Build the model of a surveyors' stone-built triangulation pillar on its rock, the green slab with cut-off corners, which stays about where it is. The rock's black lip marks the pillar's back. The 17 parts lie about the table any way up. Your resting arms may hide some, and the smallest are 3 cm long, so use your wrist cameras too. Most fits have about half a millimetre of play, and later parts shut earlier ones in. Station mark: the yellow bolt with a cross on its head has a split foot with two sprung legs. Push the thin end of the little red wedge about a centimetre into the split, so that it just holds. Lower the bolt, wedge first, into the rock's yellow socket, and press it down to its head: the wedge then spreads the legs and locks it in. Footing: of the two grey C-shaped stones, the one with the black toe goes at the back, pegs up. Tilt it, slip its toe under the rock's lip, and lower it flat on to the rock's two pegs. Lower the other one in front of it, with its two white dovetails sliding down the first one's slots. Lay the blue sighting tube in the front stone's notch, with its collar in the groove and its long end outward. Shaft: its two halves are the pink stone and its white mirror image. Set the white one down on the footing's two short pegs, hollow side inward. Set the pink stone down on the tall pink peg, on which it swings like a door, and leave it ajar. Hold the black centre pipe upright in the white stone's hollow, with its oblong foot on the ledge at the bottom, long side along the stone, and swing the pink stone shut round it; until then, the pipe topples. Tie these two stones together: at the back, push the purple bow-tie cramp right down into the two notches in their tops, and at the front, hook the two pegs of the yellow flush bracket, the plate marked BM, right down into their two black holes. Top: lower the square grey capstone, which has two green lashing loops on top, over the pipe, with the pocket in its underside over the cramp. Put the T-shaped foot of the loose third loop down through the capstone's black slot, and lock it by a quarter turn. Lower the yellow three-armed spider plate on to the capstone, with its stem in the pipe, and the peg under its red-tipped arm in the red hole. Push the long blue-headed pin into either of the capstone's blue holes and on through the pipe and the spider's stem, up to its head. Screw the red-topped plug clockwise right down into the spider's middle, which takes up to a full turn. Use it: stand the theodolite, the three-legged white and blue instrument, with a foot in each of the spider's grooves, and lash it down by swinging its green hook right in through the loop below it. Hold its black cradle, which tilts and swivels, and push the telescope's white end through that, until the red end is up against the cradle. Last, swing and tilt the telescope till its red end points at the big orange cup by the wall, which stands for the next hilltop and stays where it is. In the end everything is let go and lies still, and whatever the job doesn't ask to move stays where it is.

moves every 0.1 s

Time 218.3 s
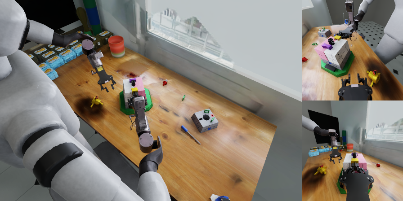C551 R480651381477494597597500523012e504620247 L442671404545564438420499440029e347588424

R500507500
R500507500
R500505500
R500504500
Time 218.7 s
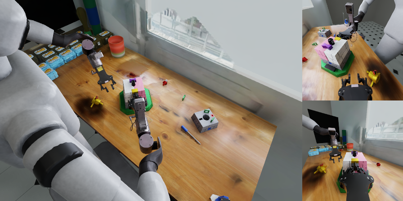C551 R481653381477494597597500523012e503621247 L442671404545564438420499440029e347588424

R500504500
R500504500
R500503500
R500502499
